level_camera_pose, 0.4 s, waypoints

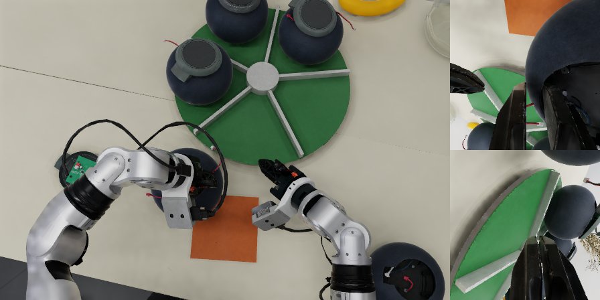R 73 747 230, -53 52 67, -55 -81 19, 0. L -29 729 193, 47 87 11, -88 46 11, 11. Camera 842, 0 95 33, 100 0 0
R518687307447552567445419519000 L493682298547587511412546511011

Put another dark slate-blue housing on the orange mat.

R527682302444554563439422512000 L506681278550583475431555547000
